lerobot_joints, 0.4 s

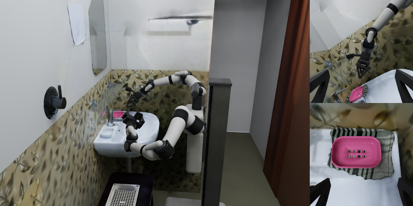R joints -95 67 -91 -79 97 27 -7, 563 -388 104, 72 8 -69, 12 -99 1, 88. L joints -41 60 -56 -116 43 -54 -32, 413 -1 192, -4 -92 38, -83 -18 -53, 89. Torso joints 417. Base. Camera 30 1564 849, 15 -93 -34, -99 -16 0
{"right_j1.pos": -94.6, "right_j2.pos": 67.2, "right_j3.pos": -91.2, "right_j4.pos": -79.3, "right_j5.pos": 97.2, "right_j6.pos": 27.3, "right_j7.pos": -7.3, "right_grip.pos": 98, "left_j1.pos": -41.2, "left_j2.pos": 59.8, "left_j3.pos": -56.1, "left_j4.pos": -115.9, "left_j5.pos": 43.0, "left_j6.pos": -53.6, "left_j7.pos": -32.0, "left_grip.pos": 98, "t1.pos": 416.8, "forward.pos": 0.0, "left.pos": 0.0, "turn_left.pos": 0.0}

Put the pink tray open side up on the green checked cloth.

{"done": true}
